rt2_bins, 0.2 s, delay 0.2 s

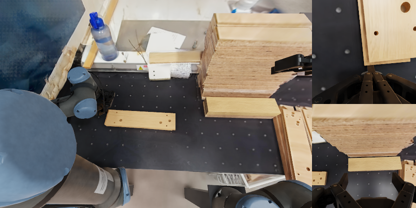R 379 -364 423, 48 -2 -87, -1 -100 1, 88. L 423 318 21, 0 -2 -100, -99 11 0, 0. Camera 78 4 742, 48 4 -87, 5 -100 -1

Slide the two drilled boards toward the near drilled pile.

0 128 128 128 128 128 128 0 130 125 128 126 127 127 255
